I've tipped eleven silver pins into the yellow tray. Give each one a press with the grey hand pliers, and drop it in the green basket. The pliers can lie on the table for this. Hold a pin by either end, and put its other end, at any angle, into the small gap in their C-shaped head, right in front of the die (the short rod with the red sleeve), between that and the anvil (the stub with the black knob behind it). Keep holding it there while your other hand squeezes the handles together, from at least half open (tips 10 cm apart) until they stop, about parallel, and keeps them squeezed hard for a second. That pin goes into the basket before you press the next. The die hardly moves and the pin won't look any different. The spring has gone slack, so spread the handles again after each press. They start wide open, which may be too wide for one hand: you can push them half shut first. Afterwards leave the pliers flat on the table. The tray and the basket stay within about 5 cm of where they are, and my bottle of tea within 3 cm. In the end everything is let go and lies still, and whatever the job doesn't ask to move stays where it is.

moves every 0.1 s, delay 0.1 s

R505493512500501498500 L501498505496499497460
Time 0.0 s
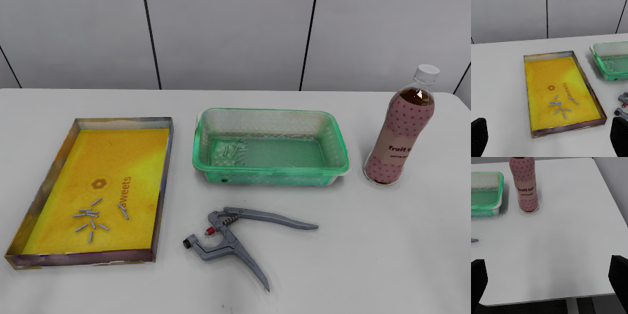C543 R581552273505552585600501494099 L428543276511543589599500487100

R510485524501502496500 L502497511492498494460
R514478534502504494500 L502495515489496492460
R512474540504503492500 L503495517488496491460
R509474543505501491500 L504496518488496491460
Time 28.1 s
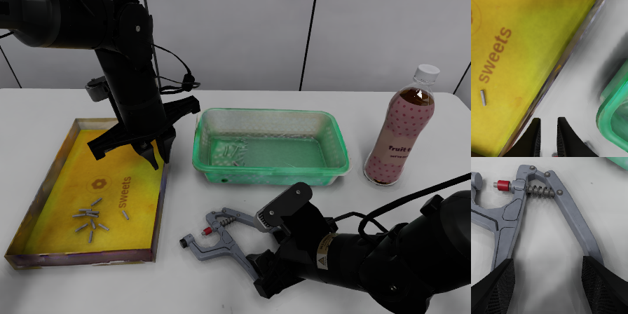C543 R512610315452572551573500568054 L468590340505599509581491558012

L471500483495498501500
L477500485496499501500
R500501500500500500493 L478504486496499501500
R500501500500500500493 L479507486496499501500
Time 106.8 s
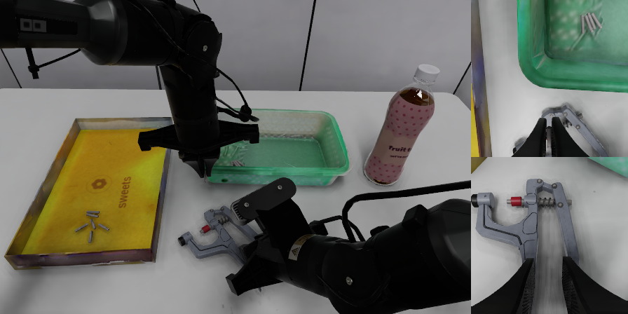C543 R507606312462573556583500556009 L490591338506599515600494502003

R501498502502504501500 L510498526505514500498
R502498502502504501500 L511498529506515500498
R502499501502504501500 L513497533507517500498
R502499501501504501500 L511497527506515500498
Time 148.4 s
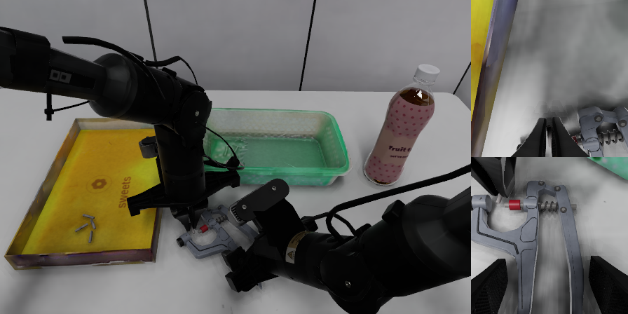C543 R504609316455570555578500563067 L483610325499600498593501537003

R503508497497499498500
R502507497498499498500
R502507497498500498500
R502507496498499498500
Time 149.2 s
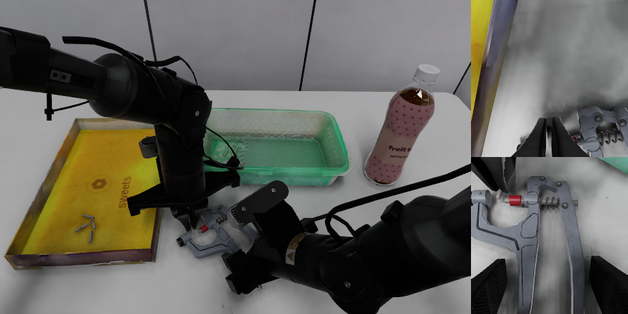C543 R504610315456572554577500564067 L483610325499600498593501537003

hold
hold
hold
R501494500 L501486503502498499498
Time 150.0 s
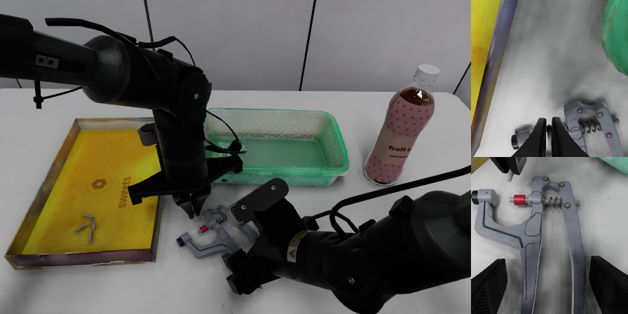C543 R505608314456573552576500564067 L485601328503600503591495540003

R502488500501503501500 L508466520506492495498
R503491500501505501500 L512476529506492495498
R504493498501506500500 L514483536506492494498
R502495497501504500500 L508492525503494496498
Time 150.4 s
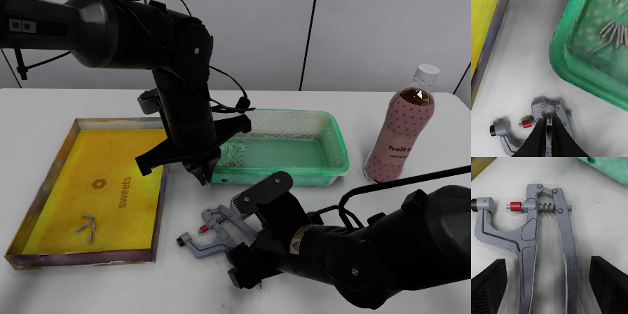C543 R506605315458573554579500561067 L491591337510599513587485546003

R501496497501503500460 L507498526502493497498
R501497498501502501460 L510500530503493497498
R501497498501501501460 L514501537504492495498
R501497499501501501473 L510501527503493496498
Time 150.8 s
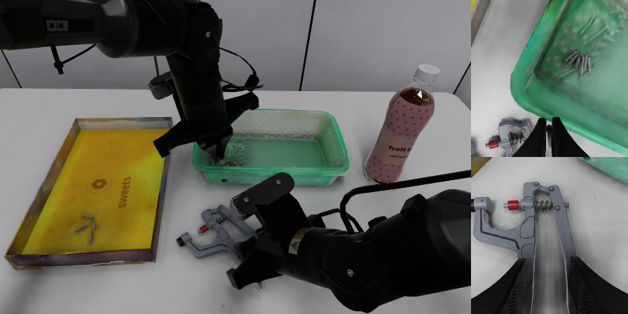C543 R506606314460573555581500559021 L495590348514597519583479551003

R501497499502502501486 L509506527503493496498
R501497500 L510510530504492496498
R502498500501503501500 L512514535505492495498
R502499500 L510523531504494496498
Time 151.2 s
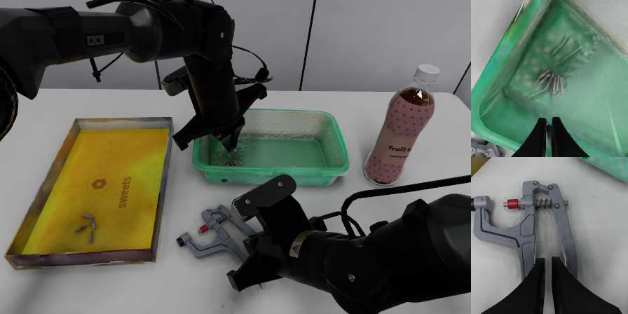C543 R507605314460572556582501557004 L500594356516596523579474556003

R502500499501502500500 L507531525504496497498
L503526516502497498498
R501505500 L500515510502498499514
R501512500 L498502508502498499509
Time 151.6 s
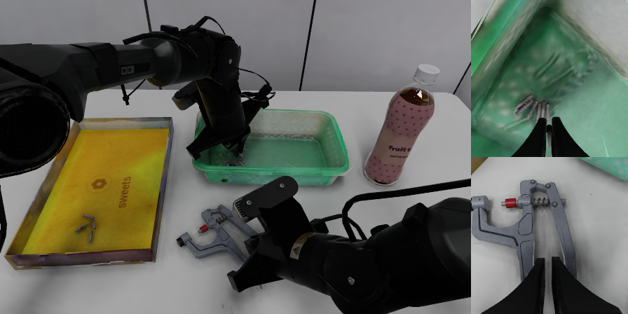C543 R507605314461572557583500556004 L501603361517595525576472558005

R501516500 L497485505502499499505
R500517499 L495474503
R500511499 L486465498499496500500
R500505499 L478459493497493500500
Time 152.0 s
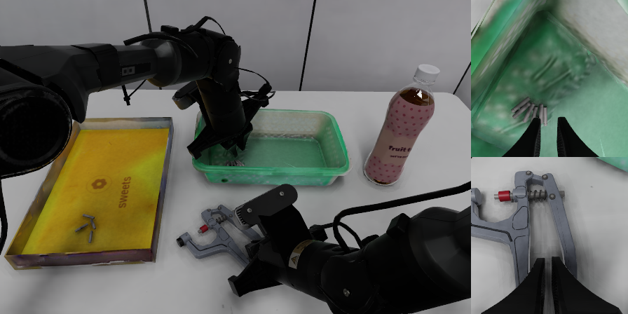C543 R507610314461572558583500555004 L501599362517595526576470558012

R502502500500497500500 L468468487496491501500
R504502501500495500500 L460481482495489501500
R505502502500495500500 L465493483495491501500
R506501503500494500500 L465497483495491501500
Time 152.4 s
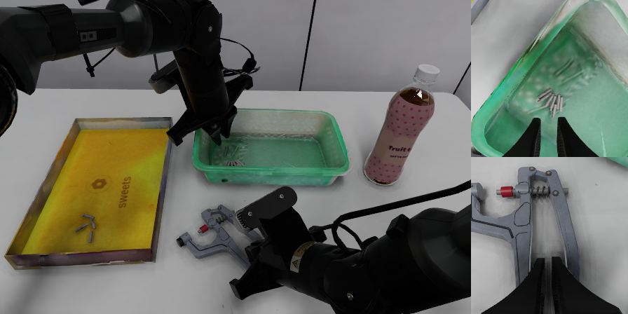C543 R508610314459572556581500559004 L491592356513597522571476567012

R507500504500493500500 L464496484496491501500
R507500504500494500500 L469495487497492500500
R507500504500494500524 L468495486497492500500
R507500504500494500524 L465495484497491500500
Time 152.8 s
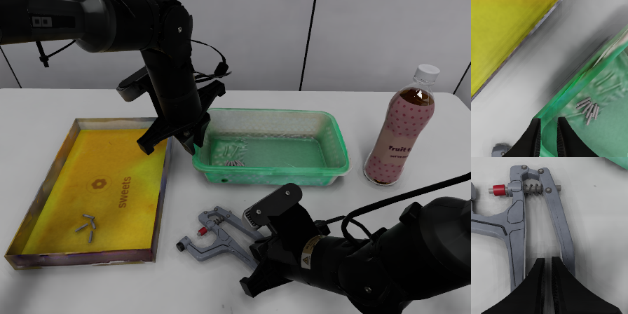C543 R509611315455572553576500565015 L481592351509598518566481573012

R506500504500495500513 L469495486497492500500
R504499502500497500516 L468495485497492500500
R503499501500499500515 L465496483497491500500
R502499500500500500508 L470496484497492500500
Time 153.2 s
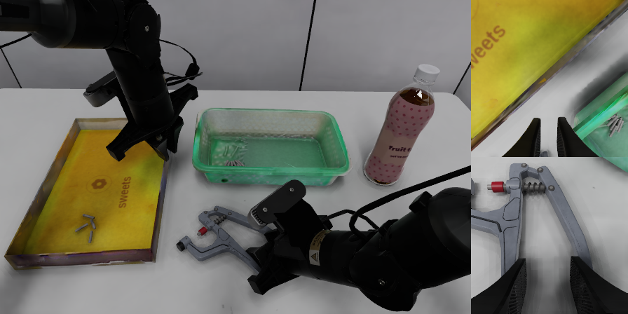C543 R510611316453572551573500568041 L470591346506599514560485578012

R502499500500500500515 L469497484497491500500
R502499500500500500515 L466497483496491500500
R501500500500500500508 L470497484497492500500
L468497483496492500500
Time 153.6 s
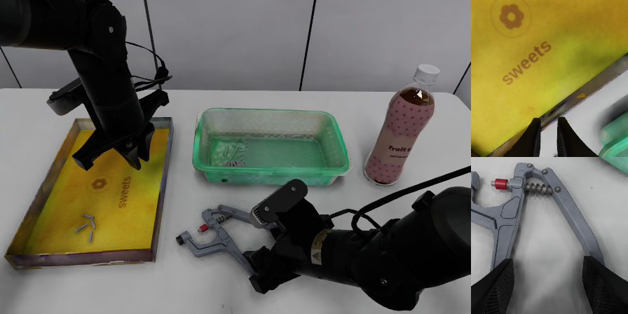C543 R511610316453572551574500568055 L459591341503599510553490584012

L465497480496491500500
L471498482496492500500
R500500500500500500493 L469500481495492500500
R500500500500500500493 L470502481495492500500
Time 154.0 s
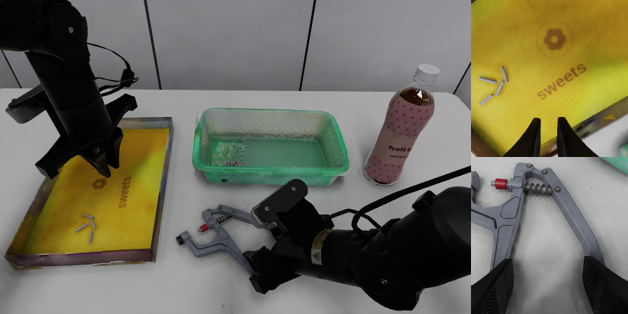C543 R511610316453572551574500568053 L449590336501600507546493588012

L474502482496493500500
R500497500 L480507486496493500500
R500495500 L486511489496493500500
R500494500 L490513492496494500500
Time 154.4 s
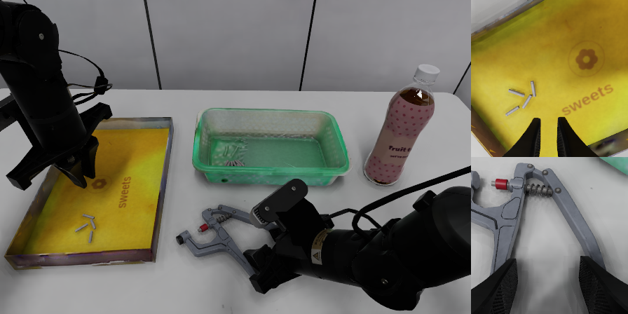C543 R511609316452571551573500568049 L442592332500600502540498592012

R501495499 L492513493496494500500
R501497499 L494510495497495500500
R501497500 L496510496498496500500
R501497500 L498510497499497500500
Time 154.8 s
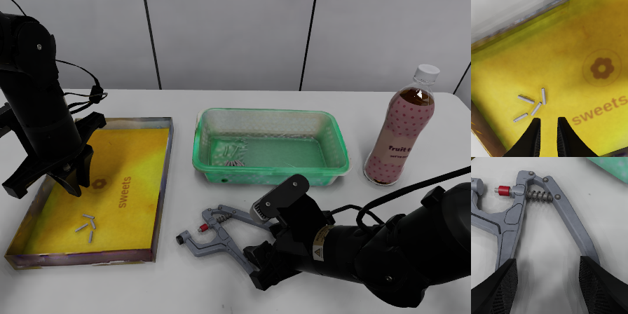C543 R511608316452571551573500568049 L440595330499600500537500593012

R501496500 L498511497
R501495500 L498512497
R500495500 L498512497
R500497501 L498510498
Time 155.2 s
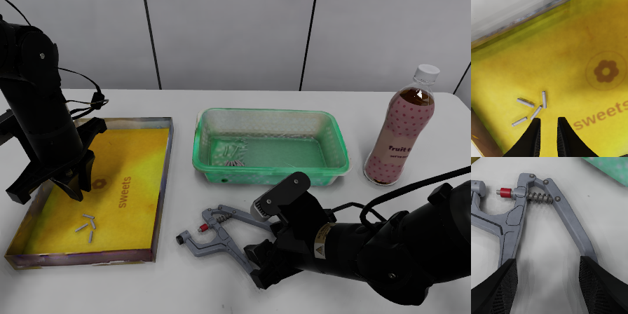C543 R511606316452571551573500568049 L440598330499600500536500593012

L498507498
L498504498
L498503497
R500498501 L498503497
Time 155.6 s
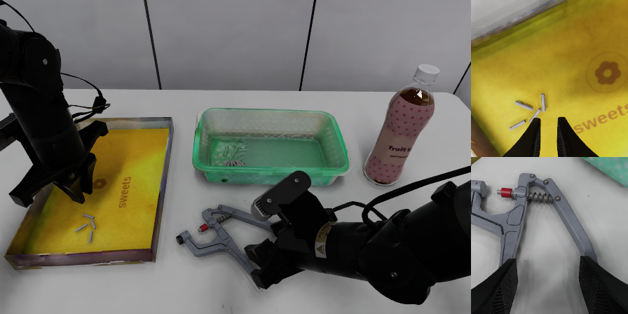C543 R511606315453572551573500568049 L440599330499600500536500593012

R499498502 L498503497
R499498502 L499501499
R499499502
R499499502
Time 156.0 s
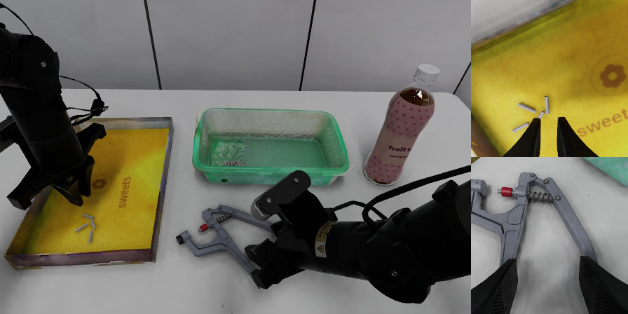C543 R511606316453572551573500568049 L440599330499600499535501594012

hold
hold
hold
hold
R497500502500497500540 L497509500499498499500
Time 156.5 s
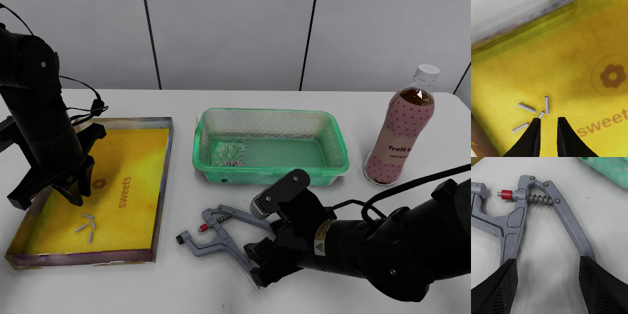C543 R511606316453572551573500568049 L440599330499600499535501594012

R494500504500495500540 L494518500499496499500
R492501505499493500535 L494522499500496500500
R491503504499492500516 L496522499500496500500
R494505501499494499506 L498514500
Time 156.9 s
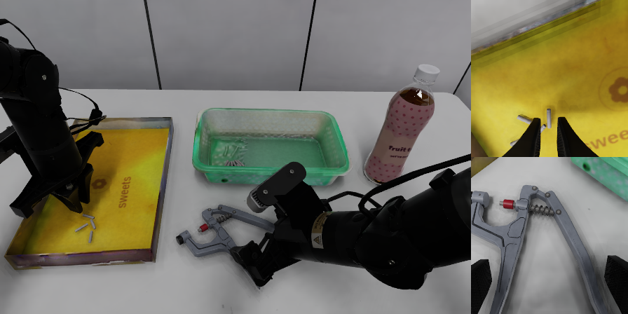C543 R508605318449571549570500572097 L438605329500600498531502595012

R494505500499494499500 L499510501
R493505501499494499500 L500508500
R495508501498495499500 L500508499
R498511499498497499500 L500507499
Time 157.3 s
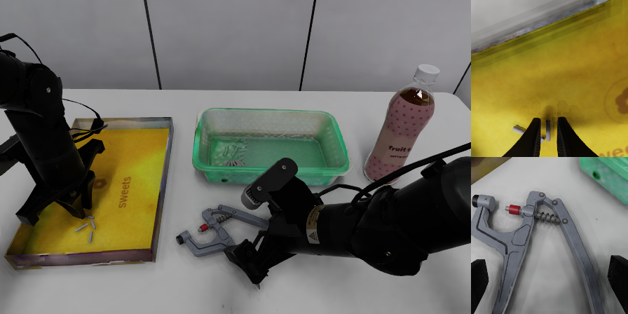C543 R506605320446571546565500576098 L438608330500600499529501596012

R500513498 L500506499
R500513498 L500505500
R499511499 L500504499
R498510499 L500502499
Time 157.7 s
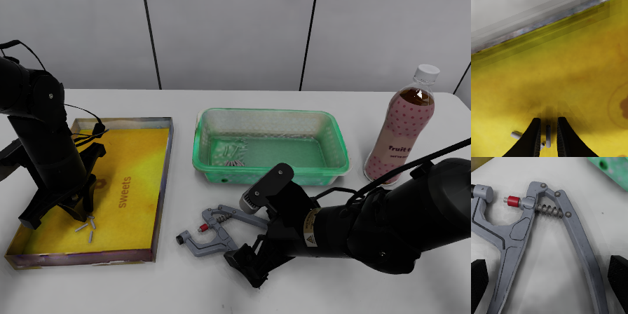C543 R507609319447573544565501576098 L438610330500600499529501596012

R498507499
R498504500
R499502499
R499502499
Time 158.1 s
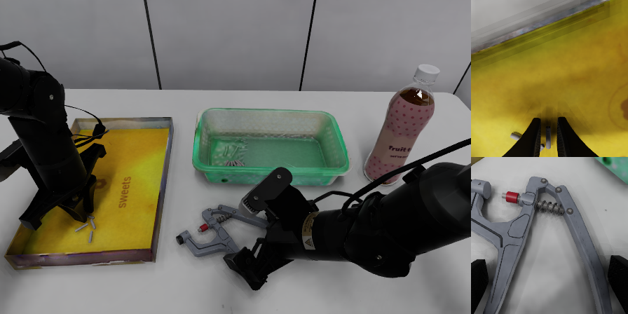C543 R507610319447573544564501576098 L438610330500600499529501596012

R499502499
R499502499
R499502499
R500502499
R500501499
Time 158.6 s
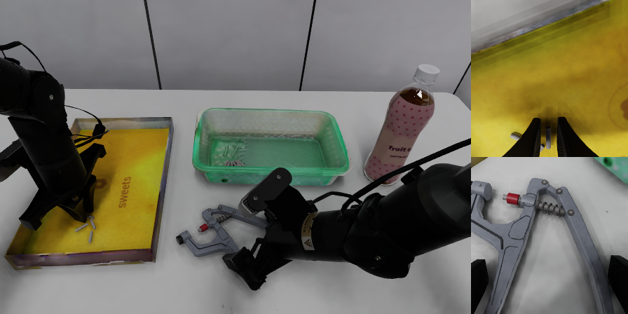C543 R506610319446572544564501577098 L438610330500600499529501596012

R501501499
hold
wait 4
L500501500500500500488
L500501500500500500488
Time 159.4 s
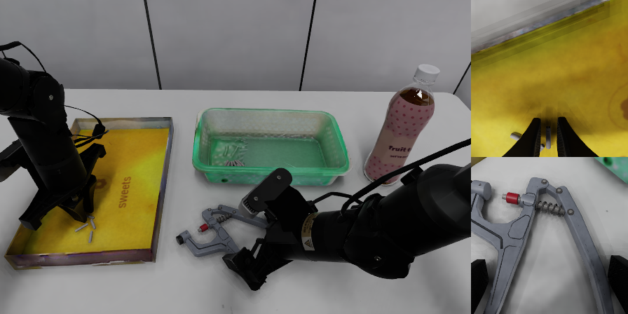C543 R506610319447572544564501576098 L438610329500600498529502596003

L500501502
L500501502
L500500502
L500500502
L500501502
L500494502
L500487502
L504479501500509500498
L508471501500517500498
L510465501500523500498
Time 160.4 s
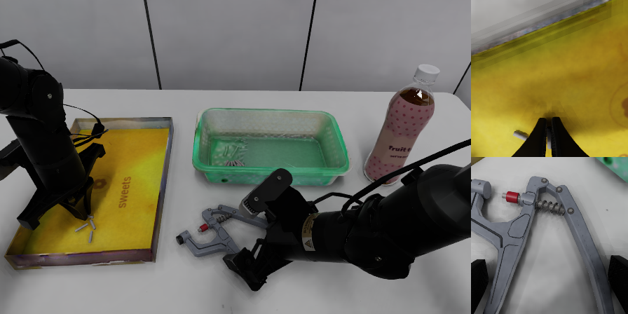C543 R506610319447572544564501576098 L438608330500600499534501594003

L513464500500525500498
L509473499500518500498
L505482498500510500498
L503488498500504500498
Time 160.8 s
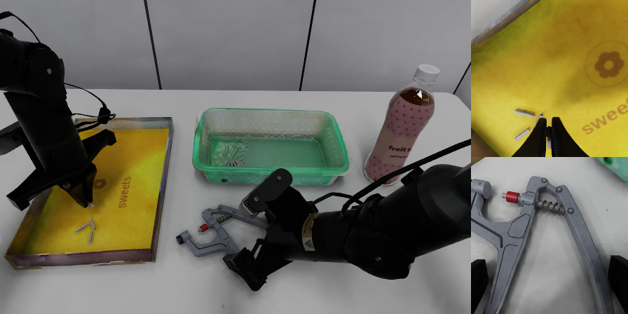C543 R506610319447572544564501576098 L441601330500600499553501585003

L502489499
L502489499
L502489499
L502491499
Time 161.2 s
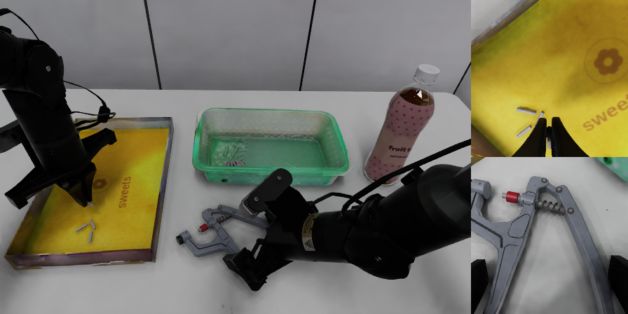C543 R506610319447572544564501576098 L441600330500600499553501585003

L501495500
L501498500
hold
hold
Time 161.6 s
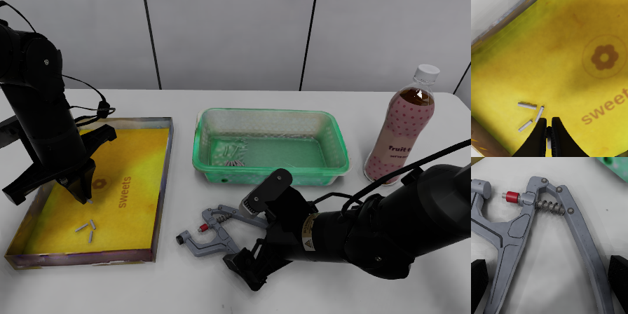C543 R506610319447572544564501576098 L441599330500600499554501584003

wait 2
L513499501500506500498
L526499501500512500498
L537500501500515500498
L541502500499515500498
L536504499498512501498
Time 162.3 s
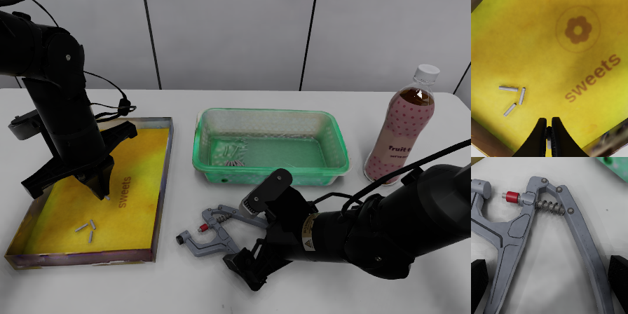C543 R506610319447572544564501576098 L452597330501600500565499576003

L536505500498511501498
L538505500498511501498
L541505500499511501498
L529505499499508501498
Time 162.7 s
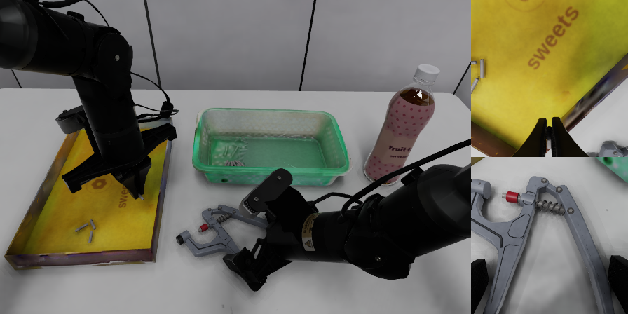C543 R506610319447572544564501576098 L466597331501600500575499566003

L529507498499508501498
L530510498499510502498
L533511498499511502498
L522509498499507502498
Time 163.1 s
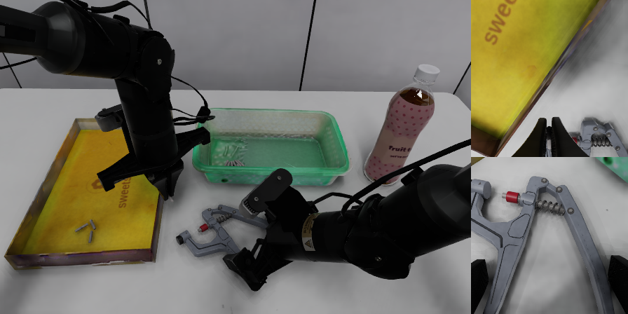C543 R506610319447572544564501576098 L477598330501600500582499558003

L512515496499507501498
L505520495499508501499
L504523495499509501498
L505524495499508501498
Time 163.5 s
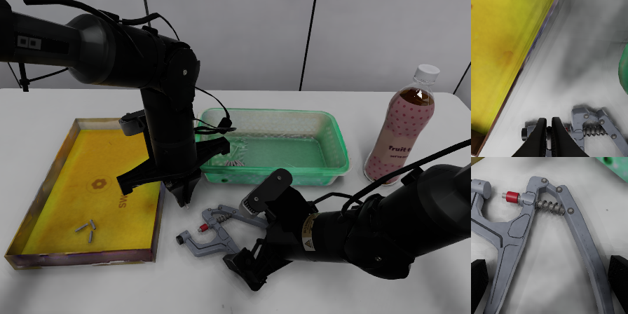C543 R506610319447572544564501576098 L480601329500600498586501551003

L504519496500506501498
L503517497500503501499
L502515496
L501515496
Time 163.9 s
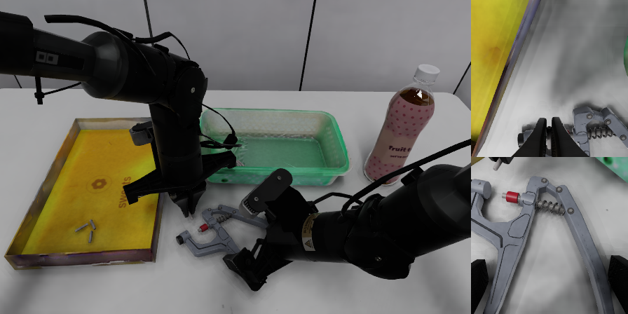C543 R506610319447572544564501576098 L482604327500600498589501546003

L501515496
L501516496500501501499
L501514497
L500512498
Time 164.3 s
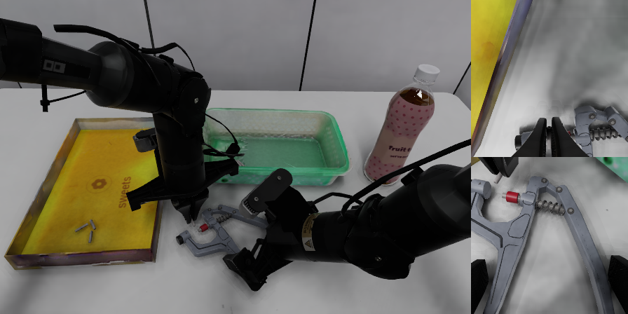C543 R506610319447572544564501576098 L483607326500600498589501545003

L499509499
L498508500
L498508500
L498508500
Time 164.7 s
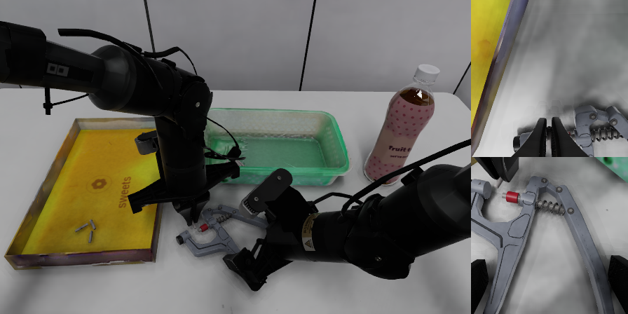C543 R506610319447572544564501576098 L483608326500600498589501545003

L499507500
L499504500
hold
hold
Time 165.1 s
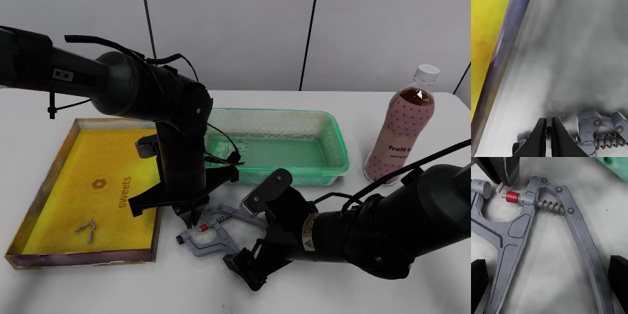C543 R506610319447572544564501576098 L483609326499600498589502545003

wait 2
R498500499500501500500
R497500499500502500500
R497500497500504500489
R496500495500506500489
R496500494500507500485
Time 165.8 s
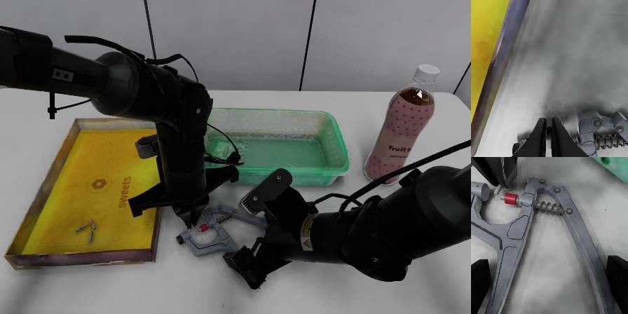C543 R506610319448572546567501574088 L483609326499600498589502545003

R497500494500507500490
R497500494500507500486
R496499494501507500490
R496499494501507500486
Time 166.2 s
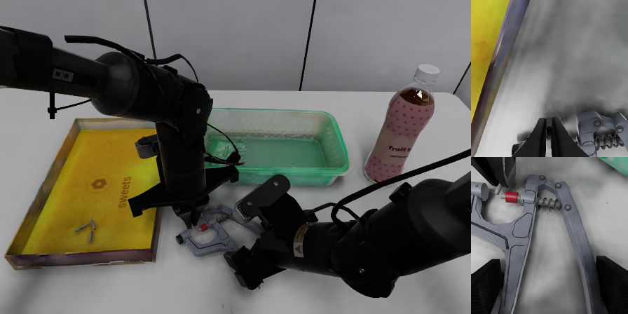C543 R505611317452572550573501568071 L483609326499600498589502545003

R496499494500508500491
R497499496500505500488
R498499498500503500492
R498499499
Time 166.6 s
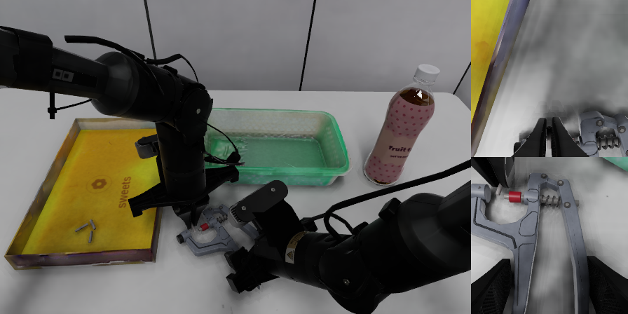C543 R505611316456572553577500564055 L483609326499600498589502545003

R498499499
R498498499
R498498500
R498498500500500500460
